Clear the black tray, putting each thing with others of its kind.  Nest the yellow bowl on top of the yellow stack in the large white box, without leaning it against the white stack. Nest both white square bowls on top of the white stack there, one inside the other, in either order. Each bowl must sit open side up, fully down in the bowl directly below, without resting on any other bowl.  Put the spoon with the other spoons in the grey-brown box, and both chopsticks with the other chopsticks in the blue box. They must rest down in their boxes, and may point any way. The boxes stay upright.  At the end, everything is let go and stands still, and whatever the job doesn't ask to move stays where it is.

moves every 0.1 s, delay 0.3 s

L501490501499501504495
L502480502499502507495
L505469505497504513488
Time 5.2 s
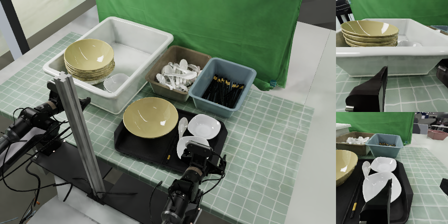C546 R538722412543535583590492457100 L411722485551529581585499447100

L509463508496506517490
L515470505497511519490
L519479502499515519494
L522490497500517518494
L523494495500518517500
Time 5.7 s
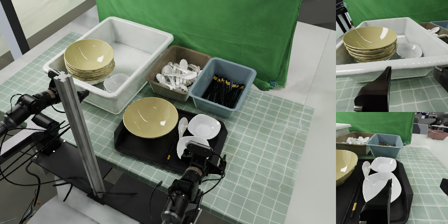C546 R538722412543535583590492457100 L413709487551539577581510442084

L524497492501519516495
L524498491502519516500
L524500489503519515495
L523500489503519515500
L523501488504519514495
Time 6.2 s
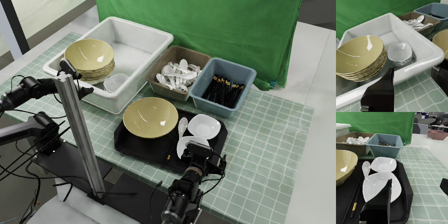C546 R538722412543535583590492457100 L423706485559550563558527424076

L523502486504519513500
L522504484505520513500
L521504484506519513500
L521505483506519513495
L520505482506519513495
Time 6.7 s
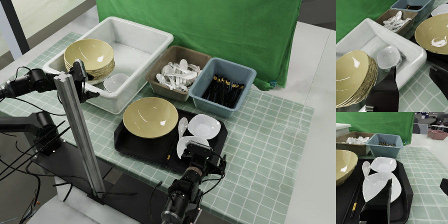C546 R538722412543535583590492457100 L431706480565557550532539414070

L519506481507519513495
L519506480507520512500
L518507479508520512500
L517507479508519512500
L516508478509519512494
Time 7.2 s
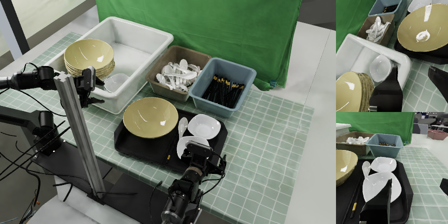C546 R538722412543535583590492457100 L441708471567565536497551414064

L515509478509519512494
L514510478510519512494
L513511478510519512500
L512512478511519512495
L511513478511518512500
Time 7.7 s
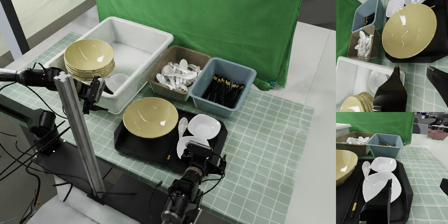C546 R538722412543535583590492457100 L447711461565572525465557426057

L509514480511517512495
L507514484510514511500
L505512488509511510500
L504511492508509509500
L503510494507507508500
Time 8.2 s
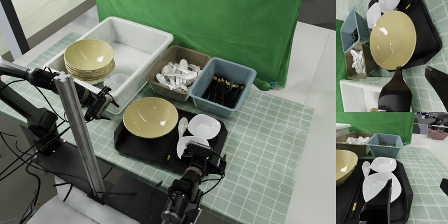C546 R538722412543535583590492457100 L452716452559578520440559446050

L502510496506506508500
L502509496505505507500
L502507498504503506500
L501508498504503506494
L501508499504503506494
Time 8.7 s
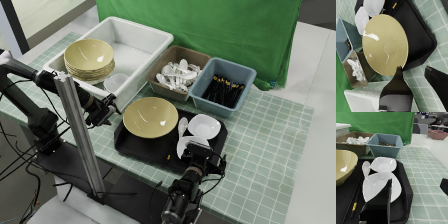C546 R538722412543535583590492457100 L453719449554582521430557457050

L501507500504502505500
L501505500503501504500
L500503500502501503500
L500502501
L500501501
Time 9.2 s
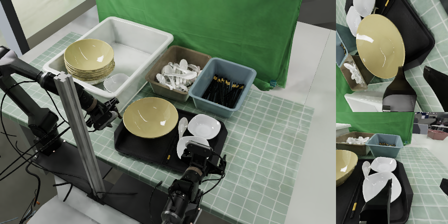C546 R538722412543535583590492457100 L453722448549585522425553462045

hold
hold
hold
hold
hold
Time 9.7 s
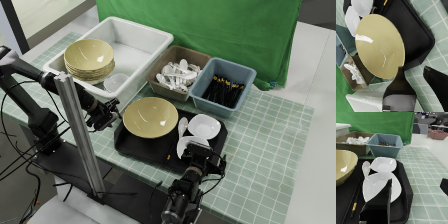C546 R538722412543535583590492456100 L453723449547585523423553463045

hold
L507508502
L515516505
L522524506
L526529507
L522528507
L517525506
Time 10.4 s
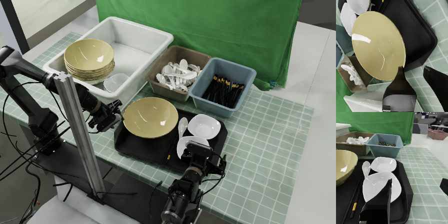C546 R538722412543535583590492456100 L456727450545586523423551463045

L510516503499501498495
L505508501499500498495
L502504500499500498480
L500503500500500499482
L500503499500500499475
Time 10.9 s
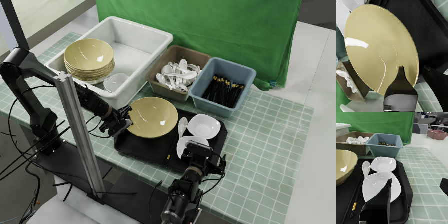C546 R538722412543535583590492456100 L463735452546586523423552463040

L499502499499500499482
L499501499499500499487
hold
hold
hold
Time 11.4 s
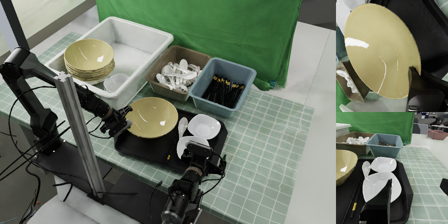C546 R538722412543535583590492456100 L463736452547585523423553463003

L499489500500500499497
L500477500501500498497
L501463500502499496497
L505451500503499493497
L509447498503500491497
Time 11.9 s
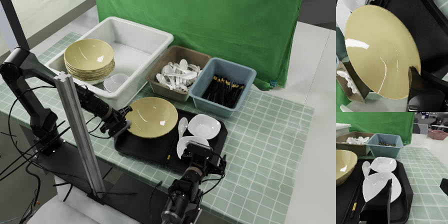C546 R538722412543535583590492456100 L462736453546585524423552463003

L510444498503500490497
L509443498503499490497
L507441499504498490497
L506454499503499491497
L499458508503496492497
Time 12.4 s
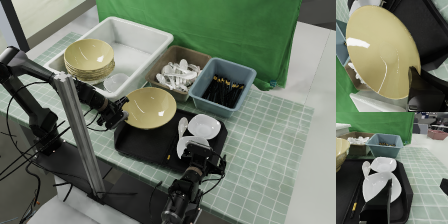C546 R538722412543535583590492456100 L462722453550582528427557463003

L492458517503494492497
L487453523504491491497
R501494502499501502492 L482458529504490491497
R502487504498501504492 L479465534503489492497
R503481505497502506500 L476471536503488494497
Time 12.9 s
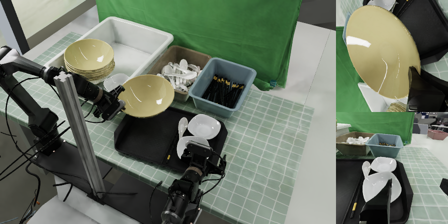C546 R538722412543535583590492456100 L460710455552579533432562460003

R502485504498502505500 L483478526503492496497
R504484509496502506486 L481483525503492497497
R506481514493502508486 L478484529502492497497
R507475519493503511492 L474484533502490496497
R505481515495503508500 L481485524502493497497
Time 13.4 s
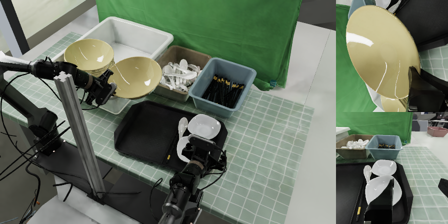C546 R539716413543540581589497455086 L450701467549575543442566451003

R500489520494500508486 L482486524502493497497
R495494527491497508486 L480486527502492497497
R493492534489495508493 L476485533502491496497
R496493524492497505500 L485484523502495496497
R492500524491495504488 L486484523502495495497
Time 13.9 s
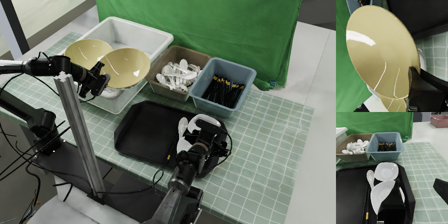C546 R539709421537552577589505454066 L440701479542576550450565443003

R487506526490493504488 L485483527503494495497
R482508532488491505494 L481482533503492495497
R487505523492494503500 L488482524504495495497
R485509522491495503490 L489480525504495495497
R481515523489494503490 L488479530504494495497
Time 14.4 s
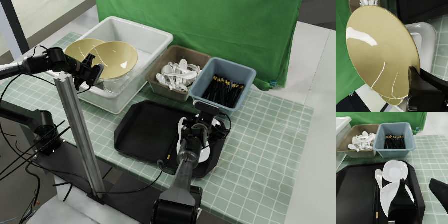C546 R536708432527563573592506460055 L430701489534577554457563436003

R478518527487492502494 L484478537504491495497
R485513519491494501500 L491479528505495496497
R484517517490495500489 L491480530505495496497
R481523518488495501489 L488481534505493497497
R478526521486495501495 L484480539505491496497
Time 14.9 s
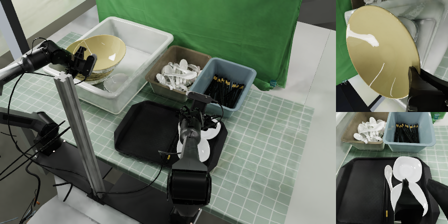C546 R528713443516575565595506469044 L419700501525579557468562428003

R485521515489496500500 L490480531506494496497
R489520512491498500491 L492483528506496497497
R491520510491499500491 L493486526505497498497
R492521509491500500495 L492488526505497498497
R494519508492500499500 L493487524505497498497
